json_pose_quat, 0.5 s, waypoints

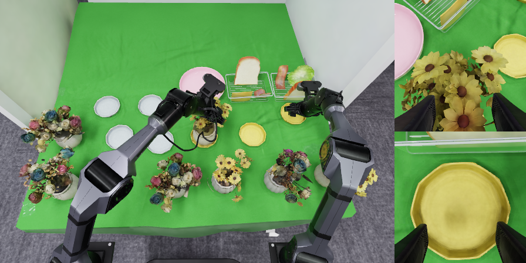R 522 -449 49, 38 0 -92, -3 -100 -1, 61. L 460 -85 184, 43 -44 -78, -72 -70 0, 50. Camera 12 -13 855, 47 -2 -88, -3 -100 1
{"right": {"position": [0.522, -0.449, 0.049], "rotation": [0.002, -0.981, 0.013, -0.194], "gripper": 0.061}, "left": {"position": [0.460, -0.085, 0.184], "rotation": [0.127, 0.870, -0.367, 0.303], "gripper": 0.050}}

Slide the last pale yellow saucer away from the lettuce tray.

{"right": {"position": [0.519, -0.448, 0.016], "rotation": [-0.001, -0.979, 0.013, -0.202], "gripper": 0.060}, "left": {"position": [0.430, -0.068, 0.217], "rotation": [0.125, 0.872, -0.370, 0.296]}}
